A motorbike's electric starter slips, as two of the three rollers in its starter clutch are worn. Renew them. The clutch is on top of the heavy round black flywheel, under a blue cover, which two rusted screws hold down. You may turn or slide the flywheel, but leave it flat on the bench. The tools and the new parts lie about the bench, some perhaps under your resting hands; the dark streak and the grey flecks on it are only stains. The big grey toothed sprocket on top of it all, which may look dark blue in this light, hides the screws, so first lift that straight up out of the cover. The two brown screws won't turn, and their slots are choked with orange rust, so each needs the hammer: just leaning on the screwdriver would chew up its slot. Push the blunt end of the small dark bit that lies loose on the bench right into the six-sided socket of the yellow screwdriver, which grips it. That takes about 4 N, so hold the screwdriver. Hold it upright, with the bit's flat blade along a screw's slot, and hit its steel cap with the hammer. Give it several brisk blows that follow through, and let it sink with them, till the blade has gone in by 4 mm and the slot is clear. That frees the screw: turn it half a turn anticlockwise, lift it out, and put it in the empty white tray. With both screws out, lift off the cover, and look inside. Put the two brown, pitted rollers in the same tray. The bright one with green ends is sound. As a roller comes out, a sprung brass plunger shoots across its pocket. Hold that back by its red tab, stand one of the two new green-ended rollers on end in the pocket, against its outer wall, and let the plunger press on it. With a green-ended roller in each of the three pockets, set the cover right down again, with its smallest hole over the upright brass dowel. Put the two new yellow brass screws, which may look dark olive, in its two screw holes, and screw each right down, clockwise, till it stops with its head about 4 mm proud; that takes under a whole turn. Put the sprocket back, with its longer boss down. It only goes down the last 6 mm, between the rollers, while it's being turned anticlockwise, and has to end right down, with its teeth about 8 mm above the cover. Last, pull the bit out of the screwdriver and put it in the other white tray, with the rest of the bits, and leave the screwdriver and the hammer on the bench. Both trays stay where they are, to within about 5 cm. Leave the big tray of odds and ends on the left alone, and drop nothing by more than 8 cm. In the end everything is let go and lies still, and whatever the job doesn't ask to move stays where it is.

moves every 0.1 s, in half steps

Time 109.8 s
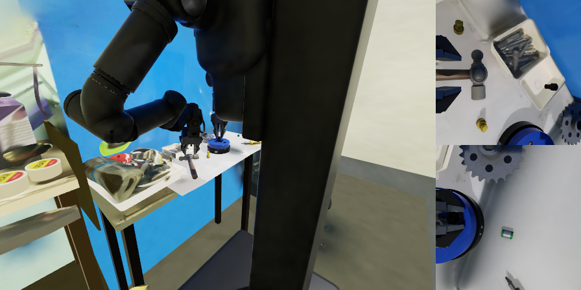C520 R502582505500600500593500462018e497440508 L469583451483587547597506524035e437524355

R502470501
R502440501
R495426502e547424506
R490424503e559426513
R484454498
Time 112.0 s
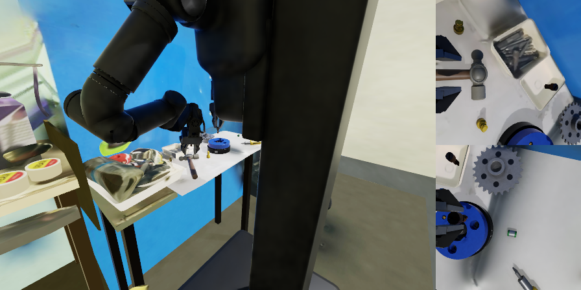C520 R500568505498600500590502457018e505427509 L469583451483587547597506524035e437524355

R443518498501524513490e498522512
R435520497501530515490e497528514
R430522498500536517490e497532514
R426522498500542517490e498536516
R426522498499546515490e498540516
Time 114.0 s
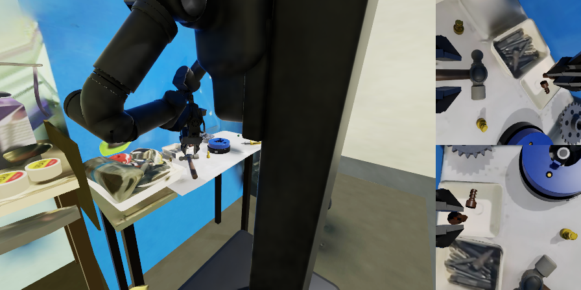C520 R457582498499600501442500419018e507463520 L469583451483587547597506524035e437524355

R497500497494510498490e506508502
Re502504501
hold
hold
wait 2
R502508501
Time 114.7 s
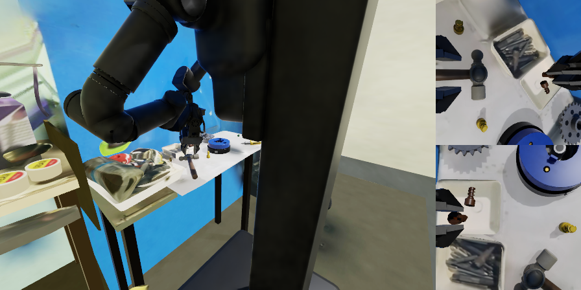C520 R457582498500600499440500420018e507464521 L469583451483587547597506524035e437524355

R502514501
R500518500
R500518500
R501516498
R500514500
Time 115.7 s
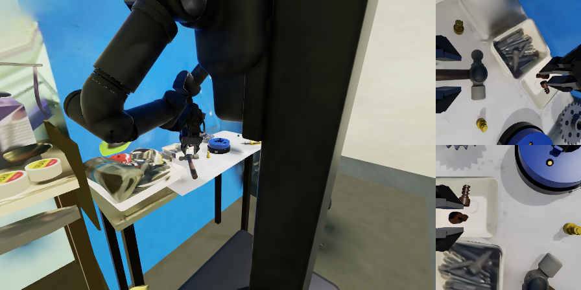C520 R457587498500600500439500421025e508469520 L469583451483587547597506524035e437524355

hold
hold
R499480497500500500539
R499460497500500500539
R497468503500500500527
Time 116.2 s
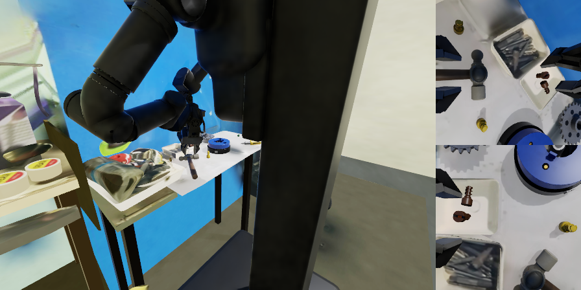C520 R457583497500600500439500421058e509466521 L469583451483587547597506524035e437524355

R499488504500500500509
hold
hold
hold
R509500505e507498505
R527502514502508501500e522494515
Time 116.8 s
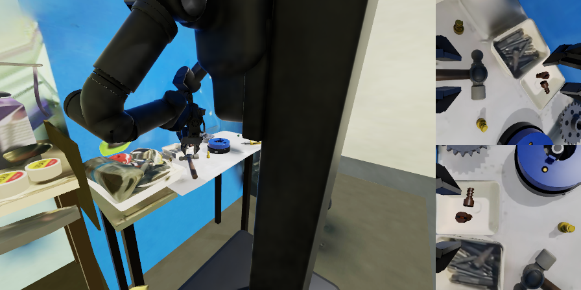C520 R458582498500600500438500421063e511465522 L469583451483587547597506524035e437524355

R556504523504516501500e543490527
R583504524504522500500e562486534
R601502520503526497500e576486536
R612496509503530499500e589486535
R615488495500534500500e597486531
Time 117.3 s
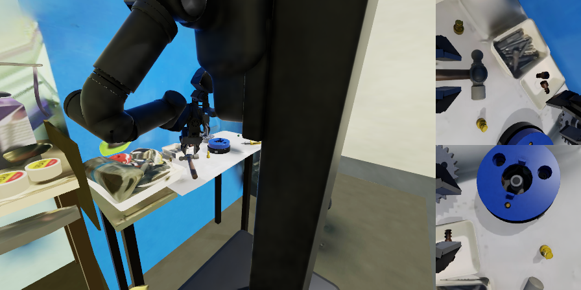C520 R477582503500600504423502436063e526462530 L469583451483587547597506524035e437524355

R610482479496534499500e598488523
R596478469496532500500e590492516
R581476466496528500500e579494510
R560478469496522500500e560496505
R534484478497514501500e538498501
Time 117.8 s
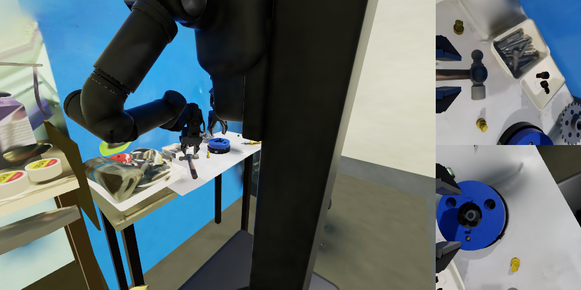C520 R500577496500600500409500460063e547461533 L469583451483587547597506524035e437524355

R514492490e515498501
R503498499
hold
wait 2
R500516500500502500500e492510499
R503546497500506500500e479530499
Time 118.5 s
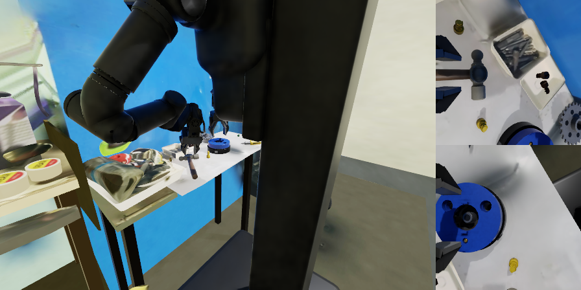C520 R501579496499600500407499462063e548461533 L469583451483587547597506524035e437524355

R505554493498506499500e477538498
R507532494e488524498
R501508496
hold
hold
hold
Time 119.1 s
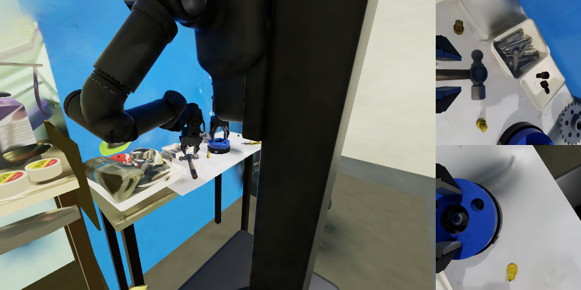C520 R501584495500600500407500464063e546465533 L469583451483587547597506524035e437524355

R499500497500500500460
R498500499500500500460
R500500500500500500460
R500500500500500500460
R500500500500500500460
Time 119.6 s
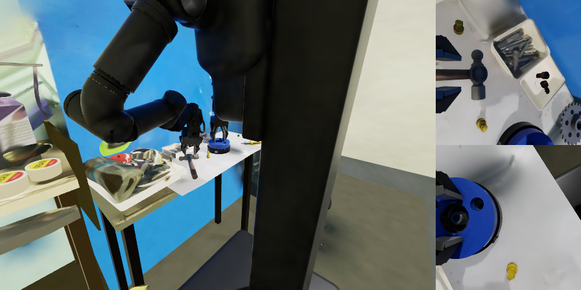C520 R501584495500600500407499464050e545466533 L469583451483587547597506524035e437524355

R500500500500500500460
R500464500
R500426500
R499408502
R497408503
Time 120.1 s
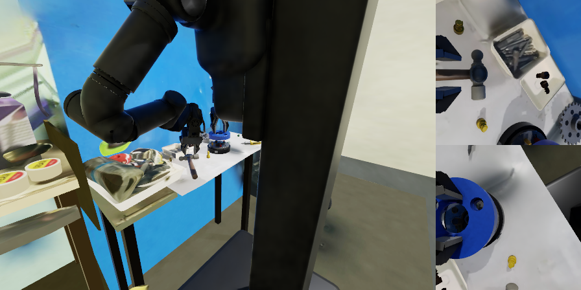C520 R502570495500600499407500464050e553458533 L469583451483587547597506524035e437524355

R495408502
R495408502
R495444502
R495482502
hold
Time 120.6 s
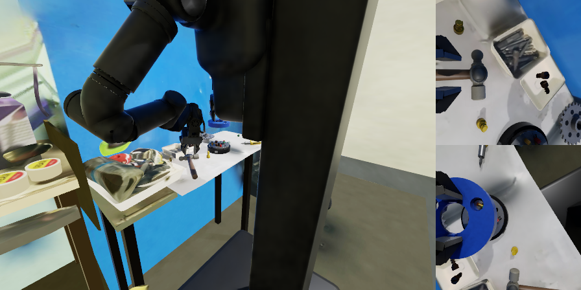C520 R501556495500600500407499464050e561452532 L469583451483587547597506524035e437524355

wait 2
R498502506e497500501
R488512521e496504500
R478524543501498503490e495512502
R470534564502498505490e493516502
R472542583502500505490e493520502
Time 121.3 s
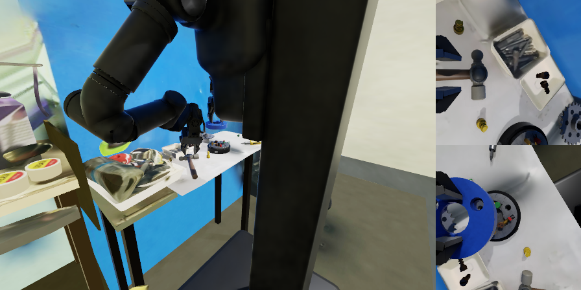C520 R498561502498600500407498463050e561453532 L469583451483587547597506524035e437524355

R475548597503500503490e492524504
R484552607e492528504
R495550611e493530502
R507548613e496528500
R520544608e496528500
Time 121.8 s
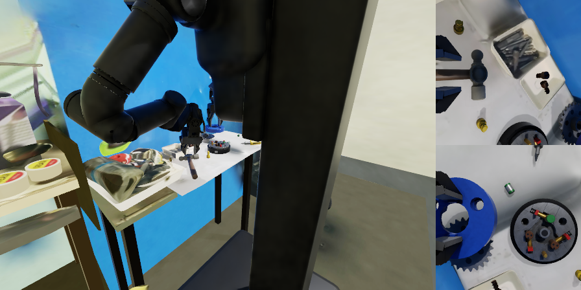C520 R496574531496600501408497462050e559460533 L469583451483587547597506524035e437524355

R531538596501502496490e496526500
R537532584500504494490e496524499
R535524568500504496490e498522499
R528518551e498516499
R519510530499502497490e498510499
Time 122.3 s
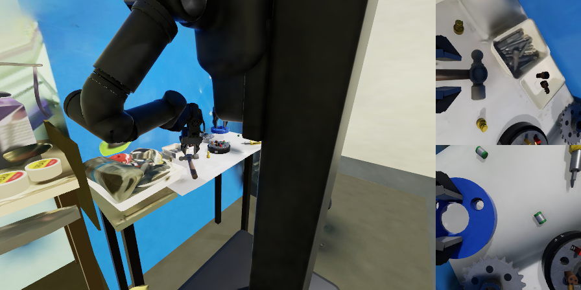C520 R504580548500600500407500464050e559465533 L469583451483587547597506524035e437524355

R508504514e498504499
hold
hold
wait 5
R500512500
R500524500
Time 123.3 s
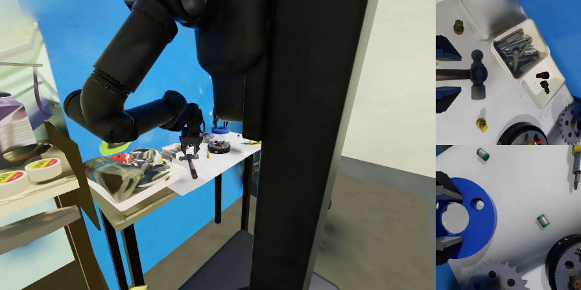C520 R504582549500600500407500464050e558467533 L469583451483587547597506524035e437524355

R503530499
R504528500
R504526500
R504524501
R504524501
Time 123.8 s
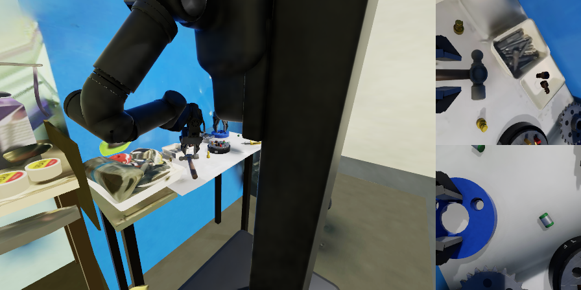C520 R504588549500600500407500464050e555469533 L469583451483587547597506524035e437524355

R504522501
R504514500
R504506501500500500515
R502502501500500500515
R502502501500500500513
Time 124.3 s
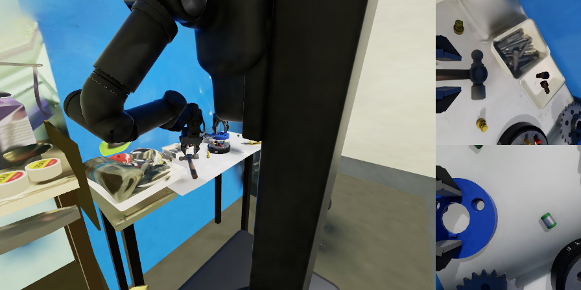C520 R504590549500600500407500464061e554470533 L469583451483587547597506524035e437524355

hold
hold
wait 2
R503474499
R503448499
R499456504502500501460
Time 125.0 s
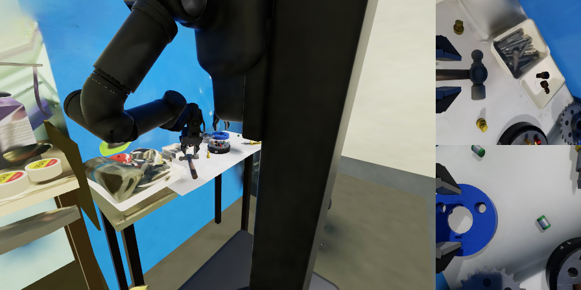C520 R505585549501600500407501464058e556468533 L469583451483587547597506524035e437524355

R497478503501500503460
R497492501499500502468
R499496502500502500487
hold
hold
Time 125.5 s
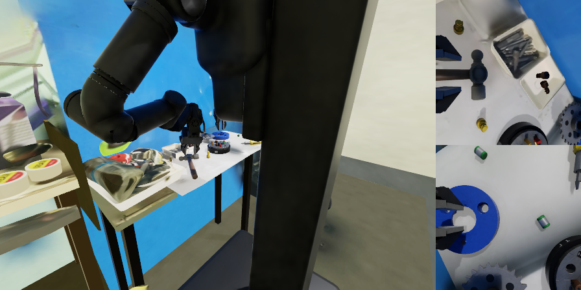C520 R505583549500600500407500464022e557467533 L469583451483587547597506524035e437524355

hold
R494498493e500498500
R484502475501498503500e496498500
R472506447501494503500e491496501
R468506420500492500500e484496503
R467502398500492500500e480494501
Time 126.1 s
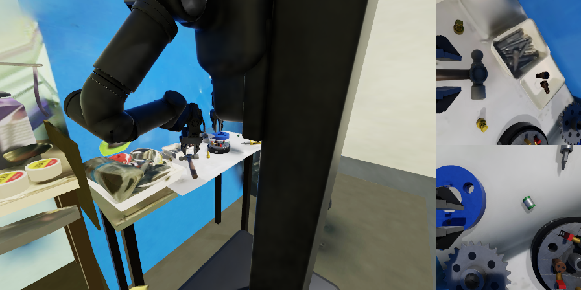C520 R498584538499600502407499462022e555466533 L469583451483587547597506524035e437524355

R473500383499492502500e480490501
R484494375497492501500e480490501
R498488378496494499500e480490501
R507484388e482490502
R514482403499496497500e485492501
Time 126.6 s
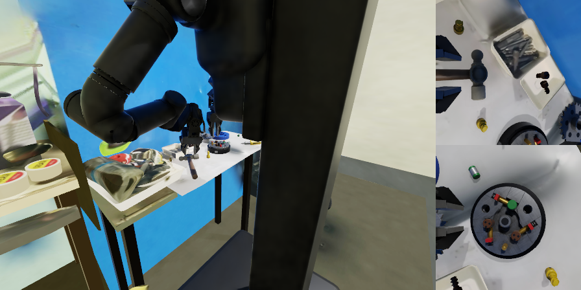C520 R496581509498600501409499459022e551464533 L469583451483587547597506524035e437524355

R519484426e487494500
R512490455497498497500e491496501
R506496483e496498500
hold
hold
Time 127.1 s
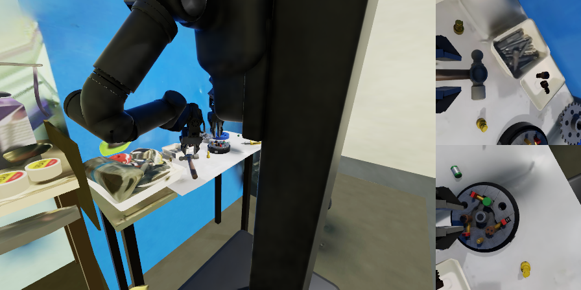C520 R498580501500600500409500458022e549463533 L469583451483587547597506524035e437524355

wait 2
R500514500500498500500e492506499
R498542499500494500500e473520499
R501550498500492500500e469526497
R505528498e484516498
R506510500
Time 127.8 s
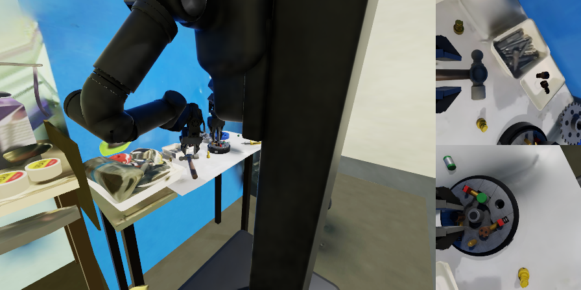C520 R497586501500600500411499454022e545466533 L469583451483587547597506524035e437524355

R502504501
hold
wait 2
R502502501500500500478
R502500501500500500478
R502500501500500500487
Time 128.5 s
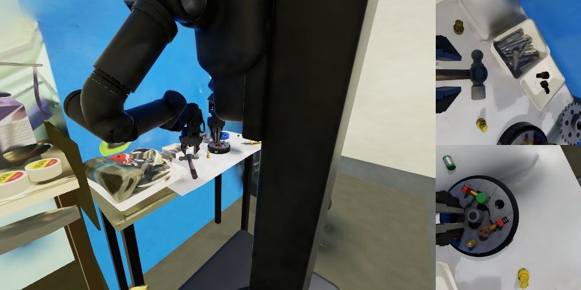C520 R497586501500600500411500454014e545466533 L469583451483587547597506524035e437524355

R502500501500500500487
R502500501500500500487
R502476501
R502450501
R500438500
R497436501
R497462501
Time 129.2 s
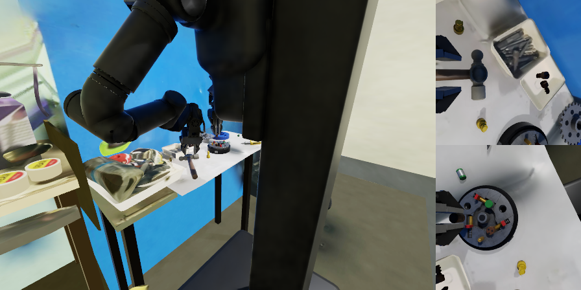C520 R498575501500600500411500454014e551460534 L469583451483587547597506524035e437524355

R495488502
hold
hold
R492504504503498499490e489500500
R475514510503488499490e461502501
R448528515503474499490e427506497
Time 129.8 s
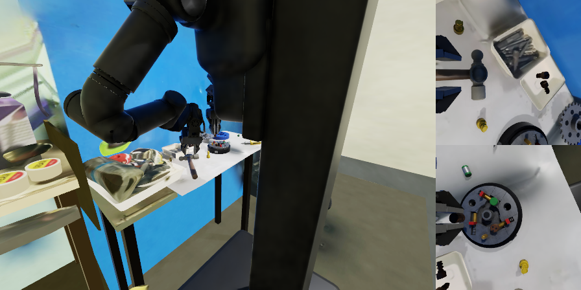C520 R496575502500600500413500451014e548460534 L469583451483587547597506524035e437524355

R424536517504466500490e400510489
R406538506502462501490e386516479
R400536489500460500490e385522471
R404530477500464500490e396524464
R419524470497472501490e417522465
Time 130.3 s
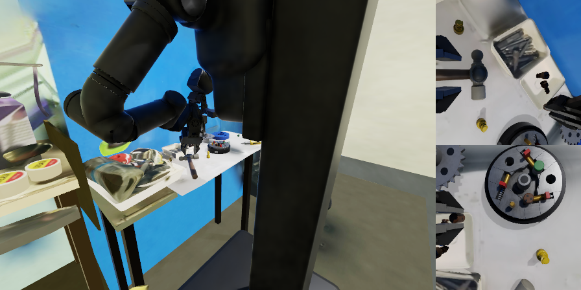C520 R472585501501600501435501424014e521464528 L469583451483587547597506524035e437524355

R449514477497484501490e450514475
R478506490499494502490e480506491
R494500498
hold
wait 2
R498512499
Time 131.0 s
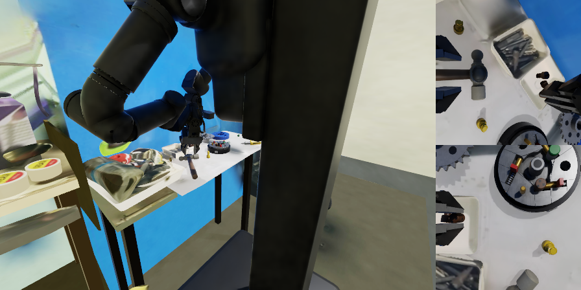C520 R468586499500600500439500421014e515466525 L469583451483587547597506524035e437524355

R498524499
R501532498
R503524499
R503512499501500498514
R500504500501500498511
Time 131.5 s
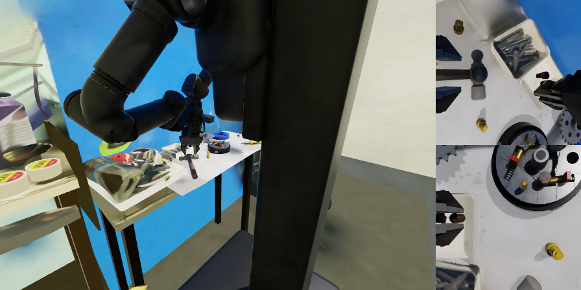C520 R468591499500600500439500421018e514469524 L469583451483587547597506524035e437524355

R500502500500500500509
hold
hold
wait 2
R504456500
R504412501
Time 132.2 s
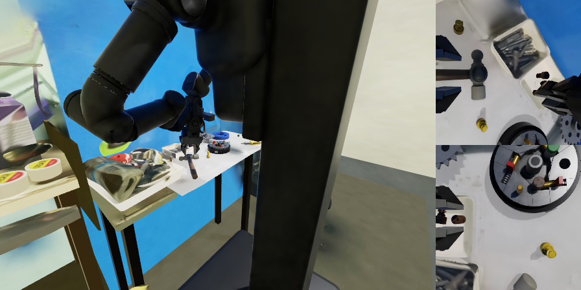C520 R469586498501600500439500421023e515467525 L469583451483587547597506524035e437524355

R504424508494508500500
R509462510489516500500
R517486511488516498500
R520494509487516500500
R520498514487520500500
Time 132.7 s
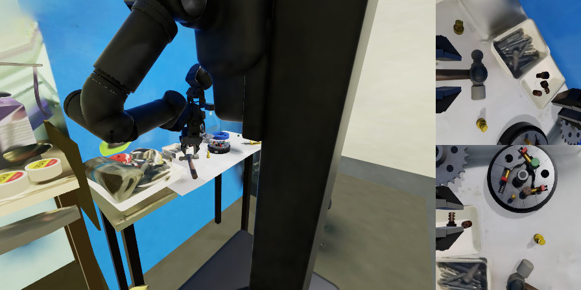C520 R472578500500599490429493430023e524461529 L469583451483587547597506524035e437524355

R527502514486520497500
R527504514486520497500
R527506514486520497500
R527506514484520496500
R516504508490512498500
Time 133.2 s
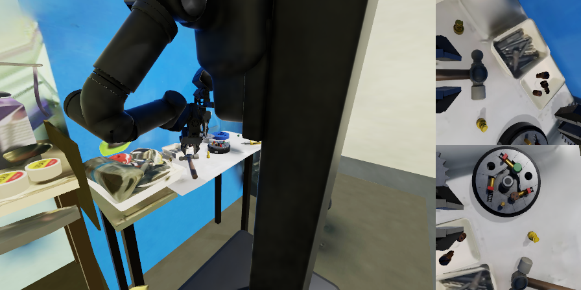C520 R479579503500597477418487444023e532463531 L469583451483587547597506524035e437524355

R516504510492512499500
R520504509488518498500
R528506517486522497500
R529506515486520497500
R527506512486520497500
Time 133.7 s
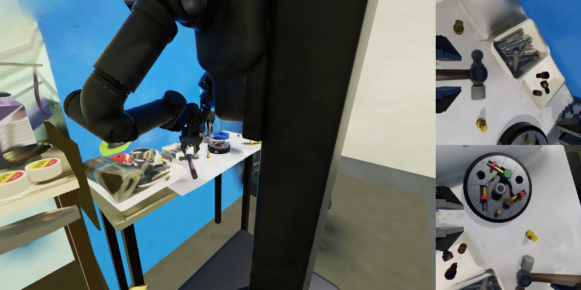C520 R484580506497594466410482459023e539465533 L469583451483587547597506524035e437524355

R526506512486520497500
R518504509492512497500
R517504511492512499500
R520502509485518499500
R526506516484520496500
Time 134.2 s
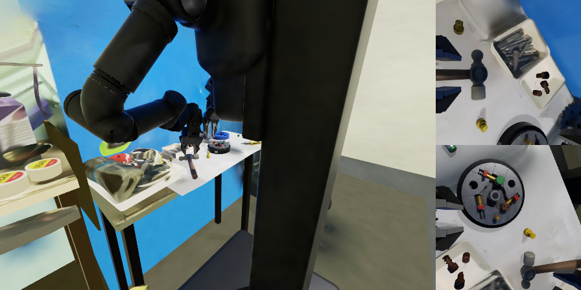C520 R489581508493590457405480475023e544467533 L469583451483587547597506524035e437524355

R517504511492512497500
R517504511492512497500
R520504509488516498500
R527508514486520497500
R529506513486522497500
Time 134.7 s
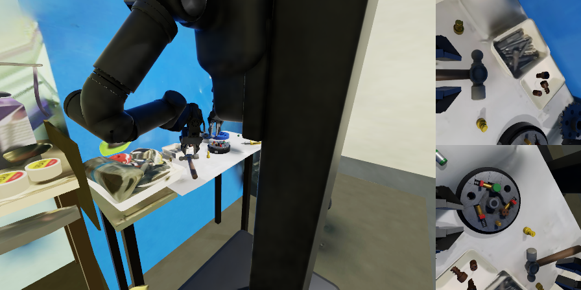C520 R494581511488585449402480491023e549470533 L469583451483587547597506524035e437524355

R529506515486520497500
R527506514486520497500
R516506510492512499500
R518506509492512499500
R520504509488516498500
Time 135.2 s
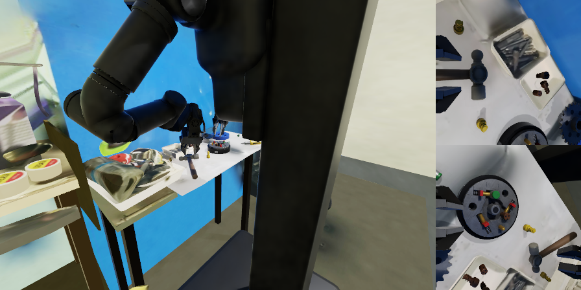C520 R500582513481579442402481507023e552474532 L469583451483587547597506524035e437524355

R529506515486520497500
R520504509491512497500
R520506509491512497500
R520504509488516498500
R527508512486520497500
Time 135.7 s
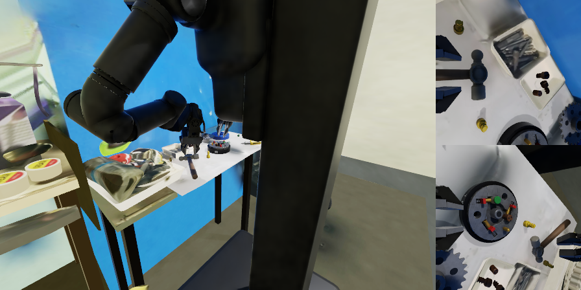C520 R504583515474574438404484521023e555478531 L469583451483587547597506524035e437524355

R518504509492512497500
R518506509492510497500
R516502508490514498500
R524508509490514498500
R520504509490512498500
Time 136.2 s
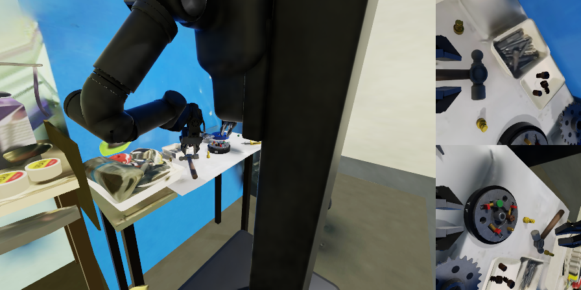C520 R510584518466568435407489536023e558483530 L469583451483587547597506524035e437524355

R518506509491512497500
R512504507492512499500
R511504504492510499500
R511504504494508500500
R511504504494508498500
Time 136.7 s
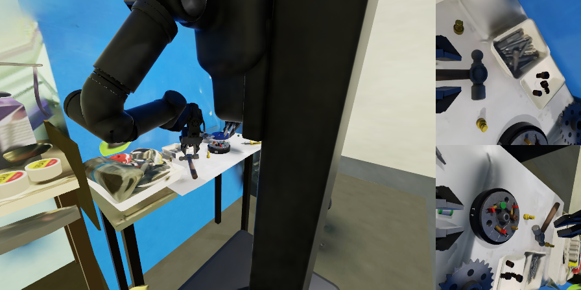C520 R513585520461564434411493546023e560487528 L469583451483587547597506524035e437524355

R507502505494508498500
R505500504496506500500
R507500505496504500500
R507502505496506499500
R506502502496506499500
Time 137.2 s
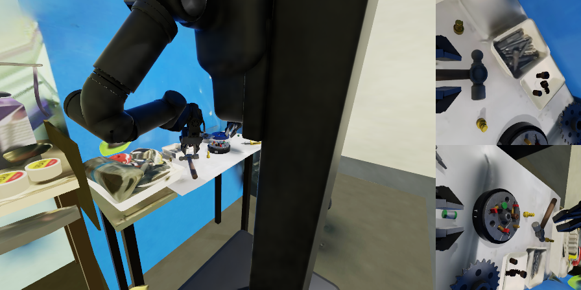C520 R515585521458561433414496551023e561490526 L469583451483587547597506524035e437524355

R506500502496506500500
R509500505496506500500
R509502505496506500500
R507502505496506500500
R508502503494506498500
